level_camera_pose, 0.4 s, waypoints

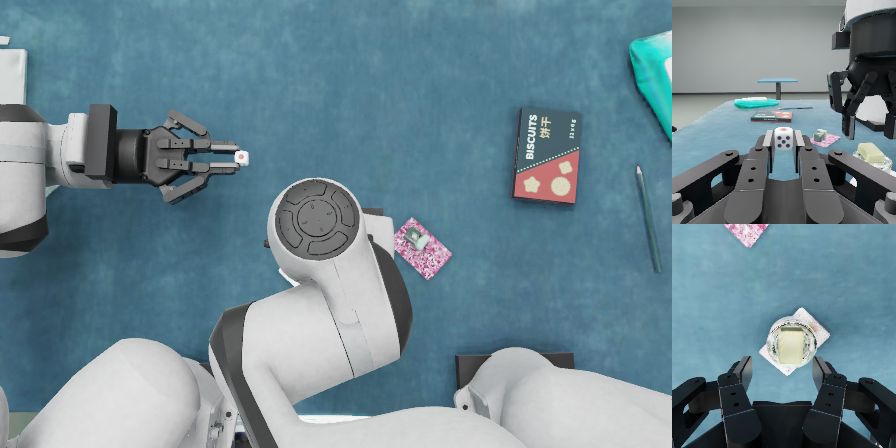R -17 778 71, -3 100 -1, -2 -1 -100, 55. L -135 750 209, 100 0 -1, -1 0 -100, 16. Camera 868, 2 99 16, 100 -2 0
R496694268497600499498499400055 L466688302600500499499500400016

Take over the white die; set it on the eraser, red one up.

R482683299499600500499500400055 L466688302600500499499501400000
